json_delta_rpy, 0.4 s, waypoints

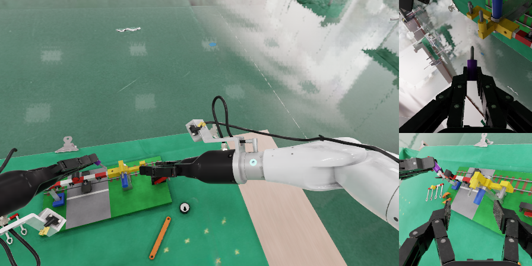R 553 -54 204, 43 76 -49, 45 -65 -61, 59. L 596 88 218, 58 -67 -47, 14 64 -75, 13. Camera 231 -48 742, 59 -23 -77, -24 -97 9

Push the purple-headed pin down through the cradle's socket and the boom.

{"right": {"position": {"x": 0.5, "y": -6.3, "z": -4.0}, "rotation": {"roll": -0.2, "pitch": 0.2, "yaw": -0.3}, "grip": 0.60}, "left": {"position": {"x": 24.2, "y": -26.8, "z": -25.0}, "rotation": {"roll": 35.2, "pitch": -20.6, "yaw": -24.7}, "grip": 0.00}}
